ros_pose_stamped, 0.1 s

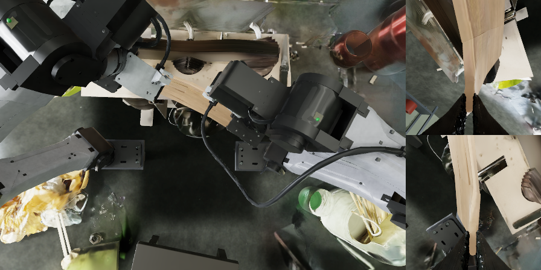R 88 -115 624, 20 9 -98, 83 -54 12, 9. L 186 126 676, 41 4 -91, -79 51 -33, 9. Camera -9 -17 1144, 9 -3 -100, 1 -100 3
right_pose: {position: {x: 0.0876, y: -0.1152, z: 0.6242}, orientation: {x: 0.871, y: 0.478, z: 0.111, w: 0.008}}
right_gripper: {position: 0.0086}
left_pose: {position: {x: 0.1863, y: 0.1261, z: 0.6761}, orientation: {x: -0.486, y: 0.848, z: -0.086, w: 0.191}}
left_gripper: {position: 0.0087}

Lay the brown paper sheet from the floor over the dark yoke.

right_pose: {position: {x: 0.1208, y: -0.1166, z: 0.6360}, orientation: {x: 0.810, y: 0.576, z: 0.108, w: 0.009}}
right_gripper: {position: 0.0000}
left_pose: {position: {x: 0.2110, y: 0.1264, z: 0.6870}, orientation: {x: -0.547, y: 0.808, z: -0.098, w: 0.197}}
left_gripper: {position: 0.0000}
